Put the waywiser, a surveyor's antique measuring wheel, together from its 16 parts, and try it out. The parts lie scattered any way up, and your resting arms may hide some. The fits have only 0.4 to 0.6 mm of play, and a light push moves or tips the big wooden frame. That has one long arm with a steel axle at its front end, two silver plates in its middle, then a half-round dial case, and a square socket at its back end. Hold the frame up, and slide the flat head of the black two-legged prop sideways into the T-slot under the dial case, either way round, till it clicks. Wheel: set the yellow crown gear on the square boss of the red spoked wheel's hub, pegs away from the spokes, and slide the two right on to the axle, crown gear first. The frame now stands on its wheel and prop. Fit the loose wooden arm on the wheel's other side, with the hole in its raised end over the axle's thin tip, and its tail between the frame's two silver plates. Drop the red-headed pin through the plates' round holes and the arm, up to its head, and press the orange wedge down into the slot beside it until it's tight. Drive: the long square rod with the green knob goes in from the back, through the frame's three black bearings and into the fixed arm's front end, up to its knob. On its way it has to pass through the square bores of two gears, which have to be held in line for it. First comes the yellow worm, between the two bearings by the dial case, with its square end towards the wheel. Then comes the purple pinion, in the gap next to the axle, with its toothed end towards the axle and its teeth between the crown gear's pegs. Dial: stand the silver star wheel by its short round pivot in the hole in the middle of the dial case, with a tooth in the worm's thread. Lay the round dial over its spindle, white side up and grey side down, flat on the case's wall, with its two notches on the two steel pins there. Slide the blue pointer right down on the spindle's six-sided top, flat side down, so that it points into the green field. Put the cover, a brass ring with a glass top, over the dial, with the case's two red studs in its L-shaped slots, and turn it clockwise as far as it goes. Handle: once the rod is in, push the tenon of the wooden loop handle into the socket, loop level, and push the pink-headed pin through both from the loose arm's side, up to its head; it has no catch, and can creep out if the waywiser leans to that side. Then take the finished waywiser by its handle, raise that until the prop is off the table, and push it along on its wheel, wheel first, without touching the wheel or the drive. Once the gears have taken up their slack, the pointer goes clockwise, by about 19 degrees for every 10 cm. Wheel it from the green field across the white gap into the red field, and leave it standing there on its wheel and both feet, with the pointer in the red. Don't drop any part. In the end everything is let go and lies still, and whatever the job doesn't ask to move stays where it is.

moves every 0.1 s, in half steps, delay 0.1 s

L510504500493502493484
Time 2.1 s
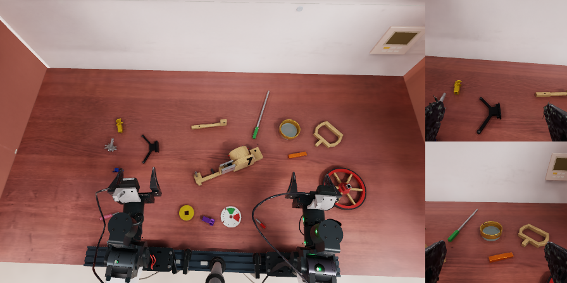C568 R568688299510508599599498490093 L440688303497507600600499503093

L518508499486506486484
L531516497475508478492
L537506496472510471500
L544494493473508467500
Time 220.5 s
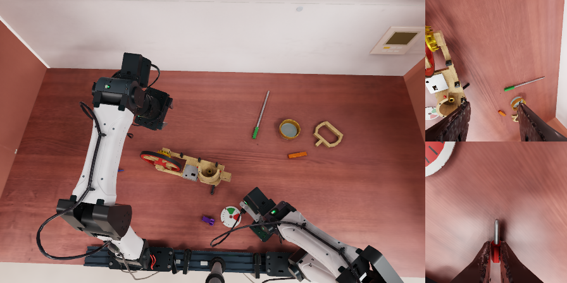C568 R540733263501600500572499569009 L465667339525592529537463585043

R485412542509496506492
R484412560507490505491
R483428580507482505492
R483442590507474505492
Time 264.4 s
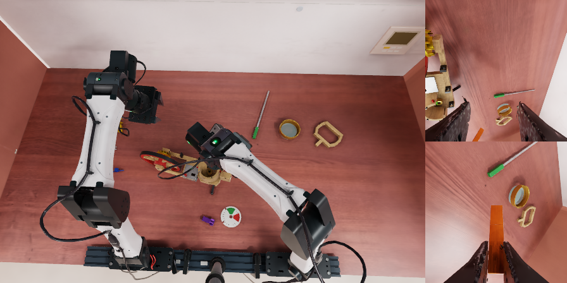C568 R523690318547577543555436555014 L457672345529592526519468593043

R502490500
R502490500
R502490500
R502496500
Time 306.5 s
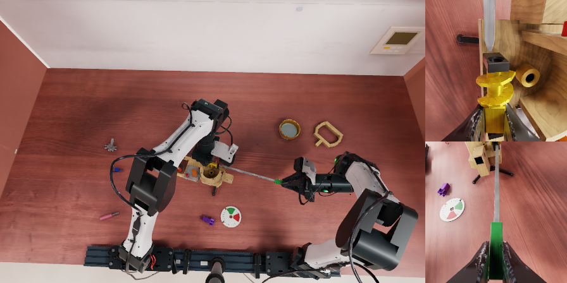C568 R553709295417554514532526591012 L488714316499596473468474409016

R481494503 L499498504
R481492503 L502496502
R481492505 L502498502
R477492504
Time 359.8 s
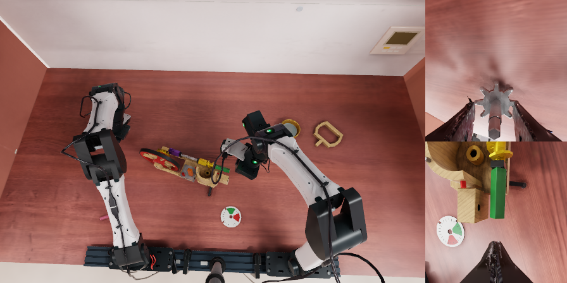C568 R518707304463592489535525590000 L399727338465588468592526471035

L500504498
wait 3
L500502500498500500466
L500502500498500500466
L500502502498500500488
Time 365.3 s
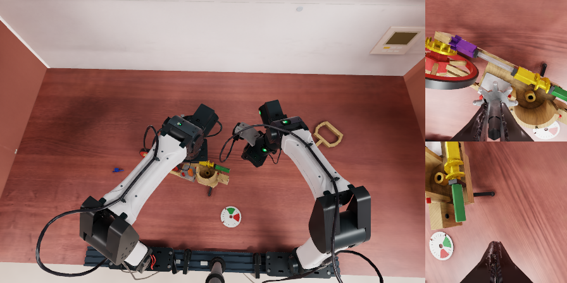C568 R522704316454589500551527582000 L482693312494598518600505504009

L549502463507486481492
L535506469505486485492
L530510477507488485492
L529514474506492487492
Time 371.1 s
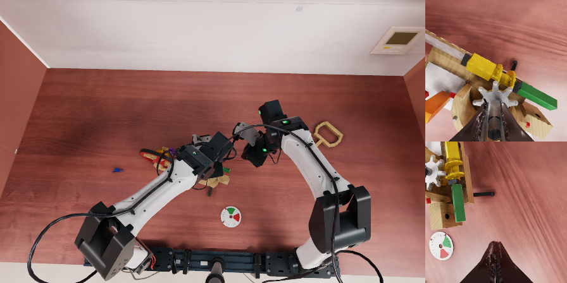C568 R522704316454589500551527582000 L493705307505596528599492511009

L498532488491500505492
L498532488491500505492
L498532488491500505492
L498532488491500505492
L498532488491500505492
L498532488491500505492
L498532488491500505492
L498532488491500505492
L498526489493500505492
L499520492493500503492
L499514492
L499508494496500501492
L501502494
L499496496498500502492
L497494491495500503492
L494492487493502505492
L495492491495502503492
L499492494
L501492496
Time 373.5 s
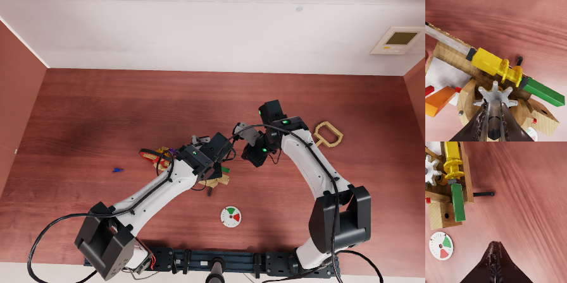C568 R522704316454589500551527582000 L491705306502597526599495510009

L508490503
L508492503
L508494503
L506496503
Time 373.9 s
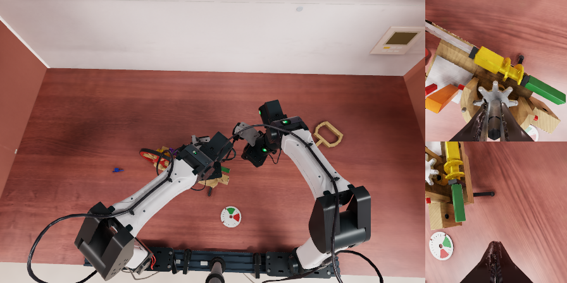C568 R522704316454589500551527582000 L491704306502597525599495510009

L504496503
L504498501
hold
hold
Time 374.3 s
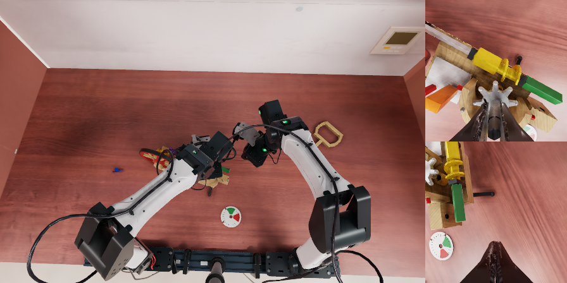C568 R522704316454589500551527582000 L492704306503597525599495510009

L502504502
L501506504
L501510504
L503512505
L502514502
L500514500
L498514498
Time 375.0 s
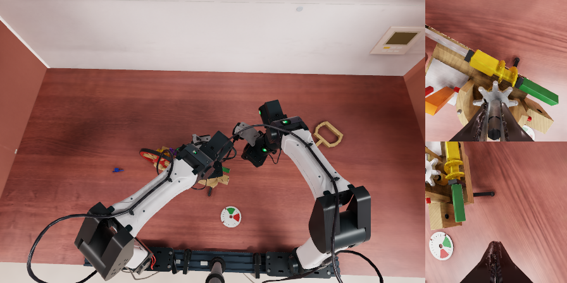C568 R522704316454589500551527582000 L492704307504596526599493510009

L498514498
L498514498
L498514498
L496510497
L497508495
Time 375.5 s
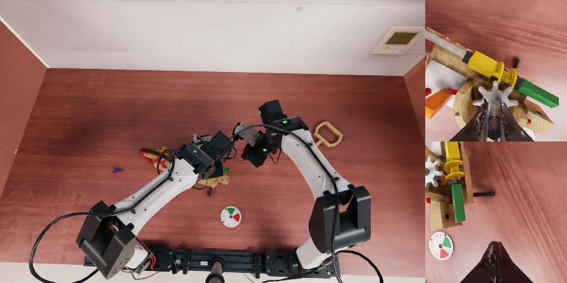C568 R522704316454589500551527582000 L493705307503597526599494510009

L497506495
L497506495
L497506495
L496504497
L496504497
L496504497
L496504497
L496504497
L496504497
L496504497
L496504497
L496504497
L496504497
L495504495
L495504493
L493504493
L493504493
L493504493
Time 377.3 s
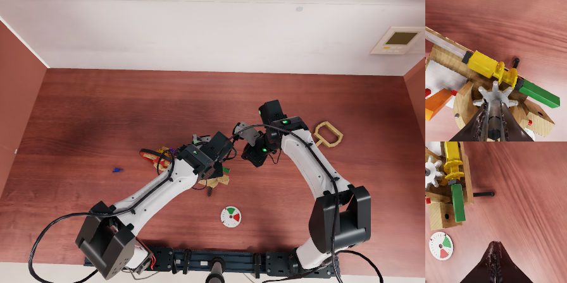C568 R522704316454589500551527582000 L492705307504596526599493510009

L493504493
L493504493
L493504493
L495504493
L495504495
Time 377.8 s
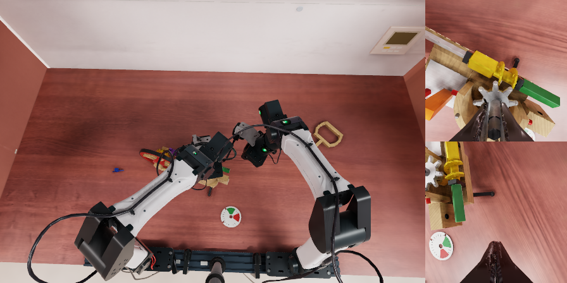C568 R522704316454589500551527582000 L492705307504596527599493510009

L496504497
L496504497
hold
hold
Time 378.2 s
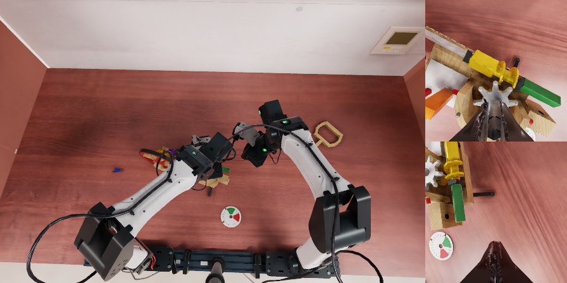C568 R522704316454589500551527582000 L491706306503597526599494510009

L503494505
L507490507
L507490507
L507496507
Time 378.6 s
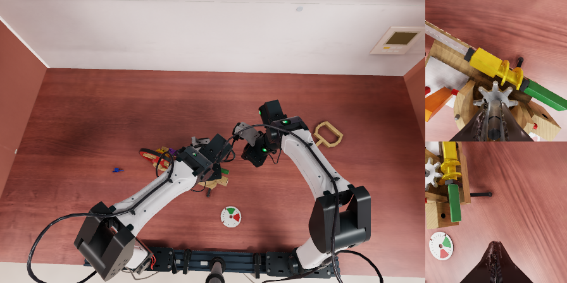C568 R522704316454589500551527582000 L491707305502597525599495510009

L507502505
L505502505
L504508503
L502512502
L502514500
L502510500
L502506500
L502504502
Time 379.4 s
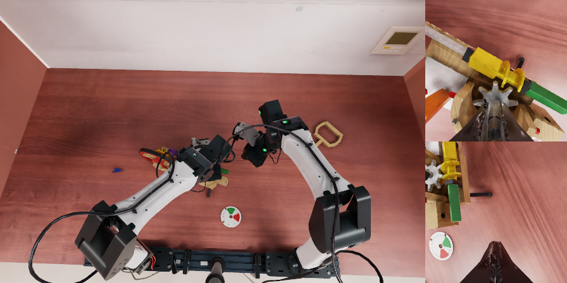C568 R522704316454589500551527582000 L491708305503597525599495510009

L502504502
hold
hold
hold
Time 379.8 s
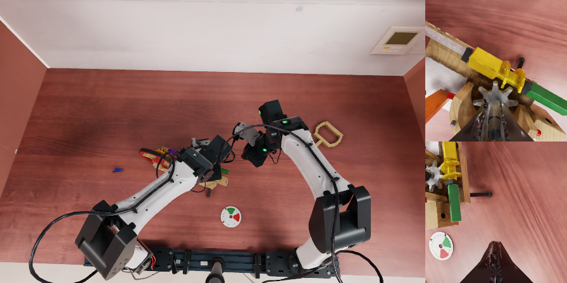C568 R522704316454589500551527582000 L491708305503597525599495510009

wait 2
L500500500500500498514
L500498502500500498512
L500498500500500500509
L502496500
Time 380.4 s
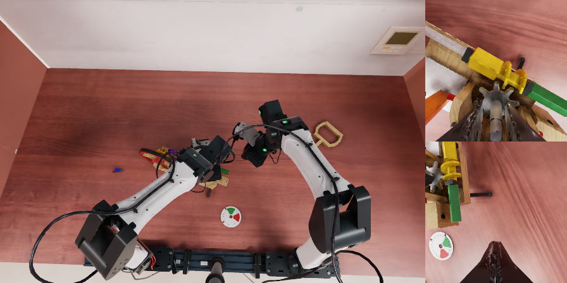C568 R522704316454589500551527582000 L491709305503597525599495510020

L502496500
L502496502
L508480503503500496500
L514466502505500495500
L511442498507500495500
L509416497511498496500
L507398495513498494500
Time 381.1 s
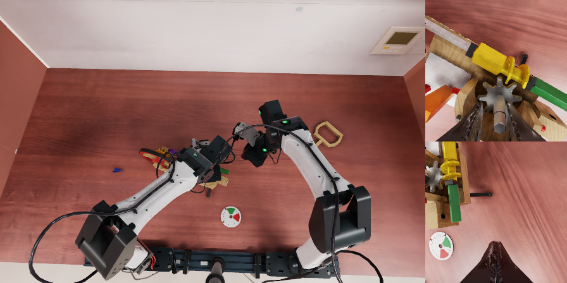C568 R522704316454589500551527582000 L490706303501597522600497509020

L505388497515496492500
L476408512508496499500
L449432526499496506500
L453454529499498506500
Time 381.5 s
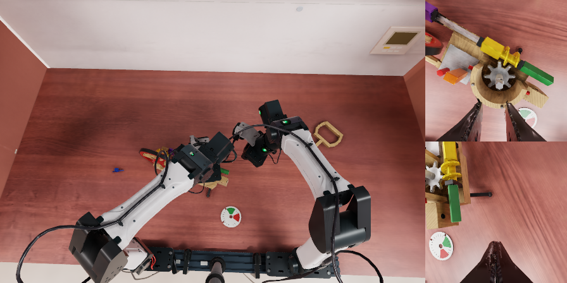C568 R522704316454589500551527582000 L487694302499598522599499511020

L448462534497500506522
L442468533493504507522
L431468537490504509511
L434472544491506507500
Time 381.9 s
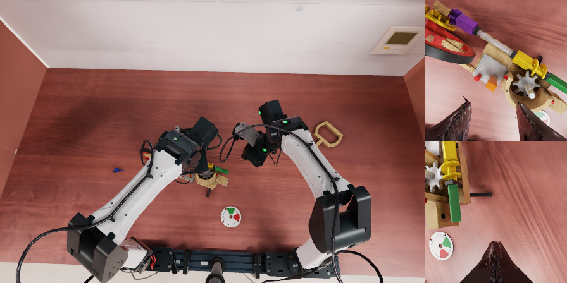C568 R522704316454589500551527582000 L476690307493598517599505515042

L435476548491508505500
L437478550491508505500
L435482550491508503500
L433484550492508501500
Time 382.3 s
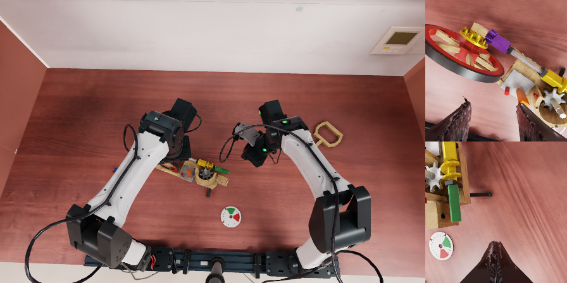C568 R522704316454589500551527582000 L464688314488599510598510515042

L431486549492508501500
L430488545492508501500
L430490541492508499500
L429490539490508498500
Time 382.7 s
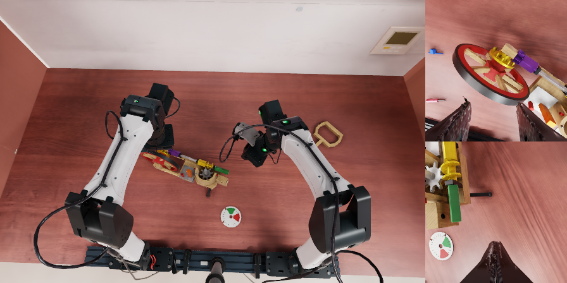C568 R522704316454589500551527582000 L452688320486599504598513515042

L425492534490508498500
L424496532490508496500
L422498528491508494500
L423504524491508494500
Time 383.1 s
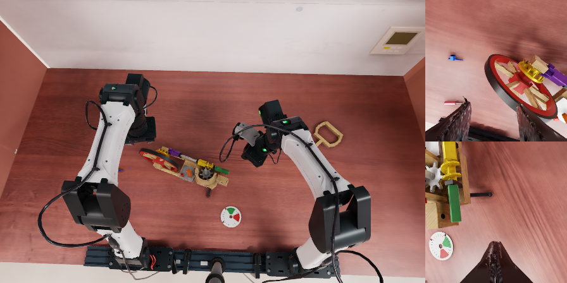C568 R522704316454589500551527582000 L437689325487599496598514515042

L424512520491508492500
L424516516489508492500
L429528513487506492500
L434536509486506489500
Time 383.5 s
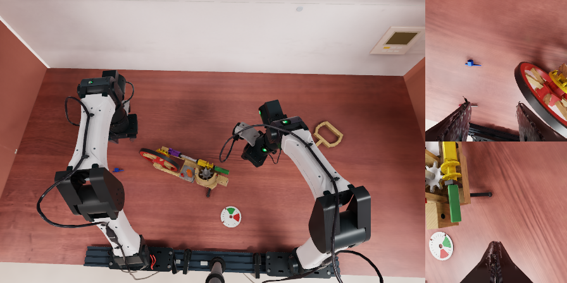C568 R522704316454589500551527582000 L423693327489599489598512514042

L438542506486506489500
L447552499484506487500
L457558493484506487500
L465560490484504487500
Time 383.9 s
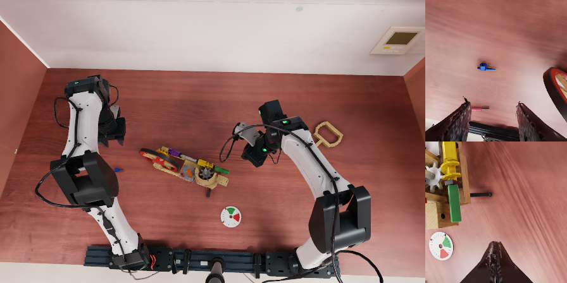C568 R522704316454589500551527582000 L413702326494597478599509512042

L468566485482504487500
L471566481482502485500
L475564480484502485500
L479556480486502488500
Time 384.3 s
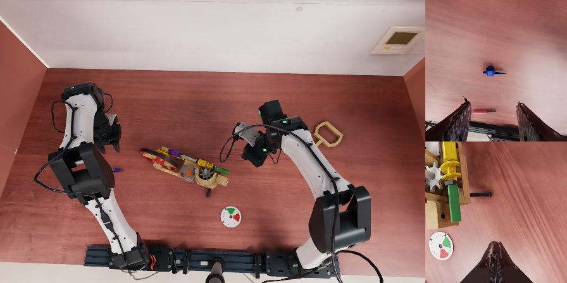C568 R522704316454589500551527582000 L408710324498595469599506512042

L490538488491502490500
L496532489495502493500
L498530488497502493500
L498530486497500493500
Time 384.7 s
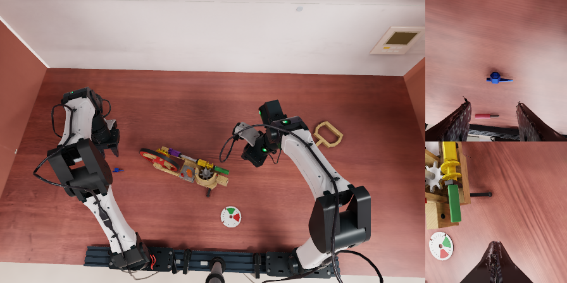C568 R522704316454589500551527582000 L406716322501594465599503511042

L498526486497500495500
L500522488
L500522490
L500520490
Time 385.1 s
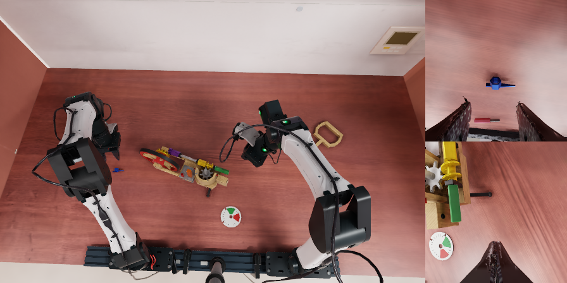C568 R522704316454589500551527582000 L406720320501593465599503511042

L498518489
L498512489
L497508493
L499504496
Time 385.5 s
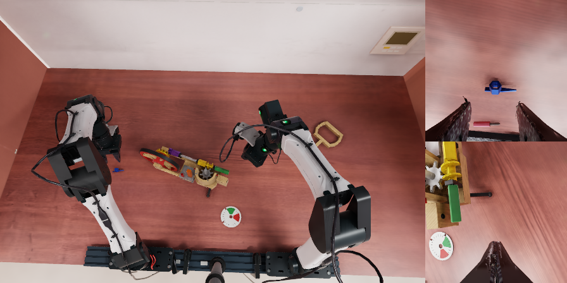C568 R522704316454589500551527582000 L406722319502593464599502511042

L499504496
L499504496
L499504496
hold
hold
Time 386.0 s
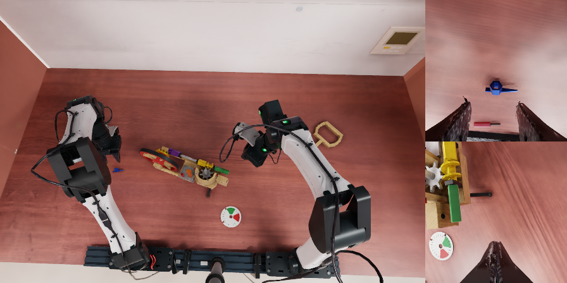C568 R522704316454589500551527582000 L406722319502593464599502511042

hold
hold
hold
L505512497502494498500
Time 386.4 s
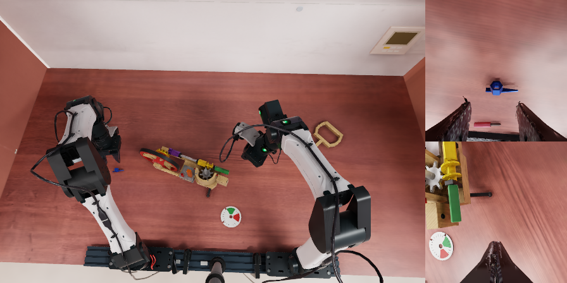C568 R522704316454589500551527582000 L406723319503593464599501511042

L508524491505490497500
L505526485502494498500
L502518486
L497508493500500502500
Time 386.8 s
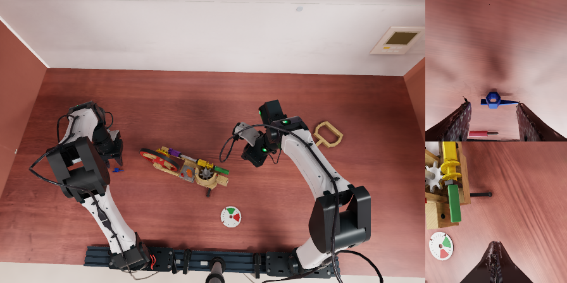C568 R522704316454589500551527582000 L406729316505593464599499513042

L496498497
L496500499
L496506497
L497510493
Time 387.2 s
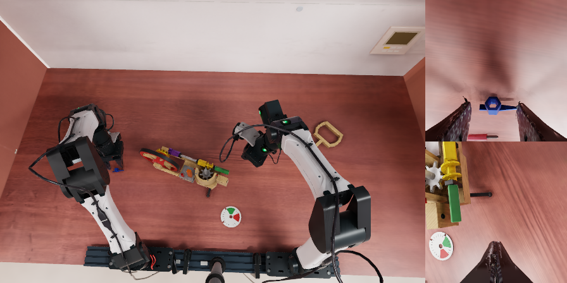C568 R522704316454589500551527582000 L406730316505593464599499513042

L497510493
L497508493
L496502497
L498498498
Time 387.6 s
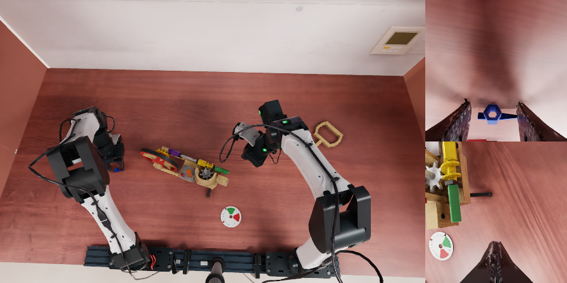C568 R522704316454589500551527582000 L407732315505593464599499513042

L496498497
L496498497
L496498497
L496498497
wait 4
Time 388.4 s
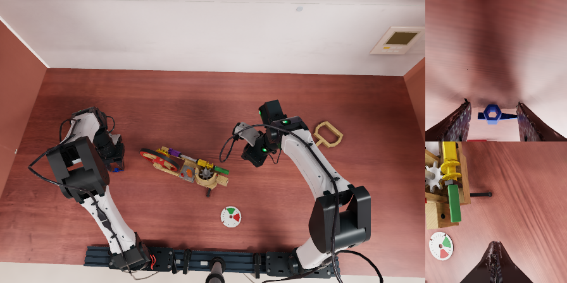C568 R522704316454589500551527582000 L407732315505593464599499513042

hold
hold
L500500500498500502460
L500500500498500502460
L500500502500500500483
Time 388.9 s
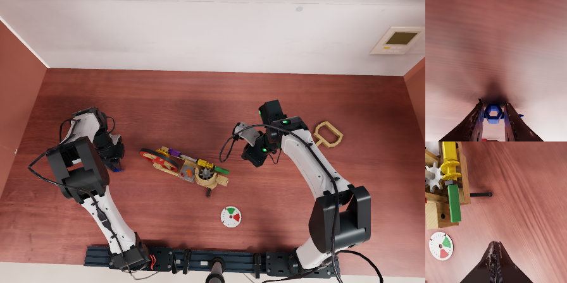C568 R522704316454589500551527582000 L407732315505593464599500512016

L499500504500500500486
L499500504500500500486
L499500504500500500486
L499500504
L499500506
L499500506
L499500506
L499500506
L499500506
L499502504
hold
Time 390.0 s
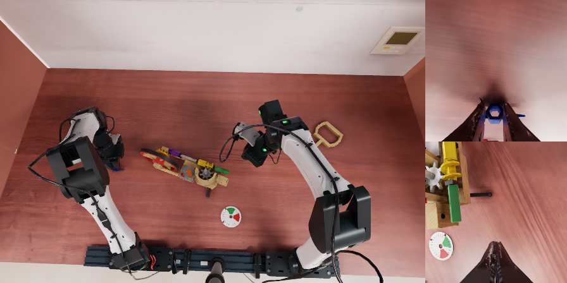C568 R522704316454589500551527582000 L406732315504593464599500512015

hold
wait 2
L499486508504500501490
L497470516508500501490
L502448514508498499490
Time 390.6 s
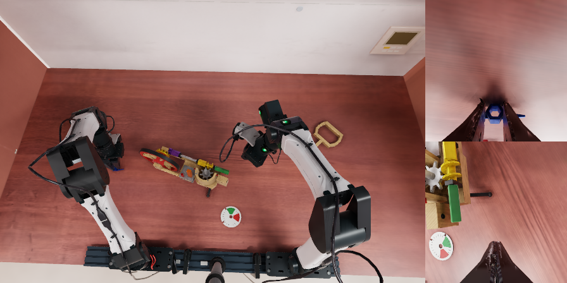C568 R522704316454589500551526582000 L406732316504594465599500512015

L507428509509498497490
L496432499519498497490
L485438491531496499490
L475450482542496501490
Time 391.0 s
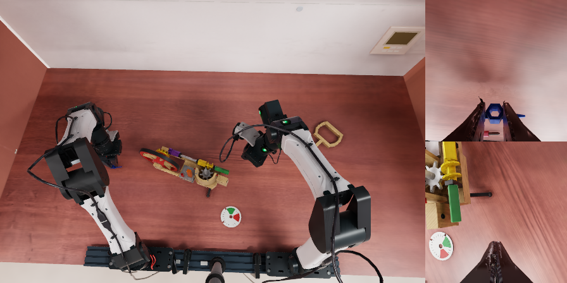C568 R522704316454589500551526582000 L404725317504595470599500513015

L470468473544496503490
L471480467544500503490
L476486464542502501490
L478486464544504501490
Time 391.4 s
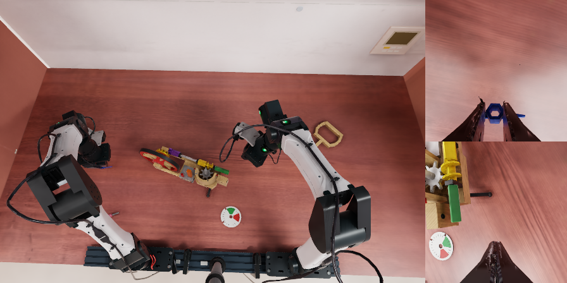C568 R522704316454589500551526582000 L396724314499600496598502518015

L477486466546504502490
L479488468546506502490
L481488468546506502490
L485490471546508504490
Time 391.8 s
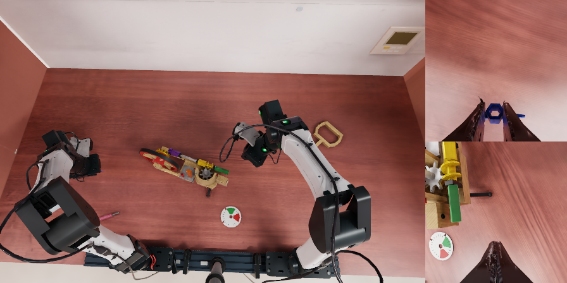C568 R522704316454589500551526582000 L389724311493598519598503521015

L486490473546508504490
L486490473548508504490
L488490476548510504490
L490498474548510502490
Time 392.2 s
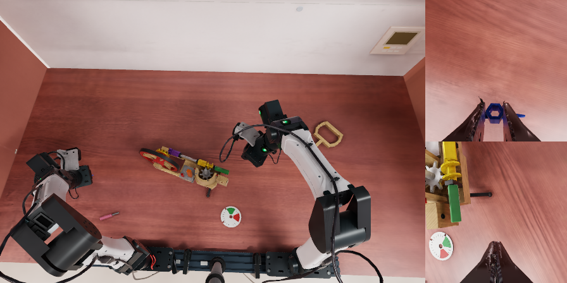C568 R522704316454589500551526582000 L380725307486590542597504524015

L494504477549510500490
L496502477551512500490
L497498481551512500490
L503502480549514500490
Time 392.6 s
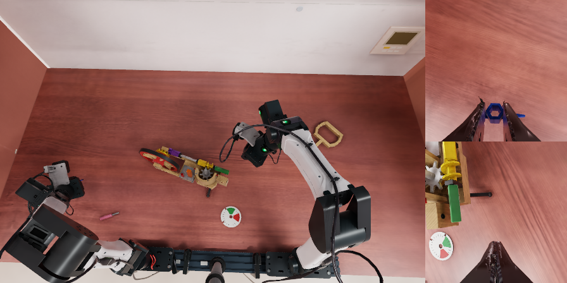C568 R522704316454589500551526582000 L370725303477572566596505527015

L510508479545514497490
L525508486534514493490
L530512491527514494490
L531514495523514498490
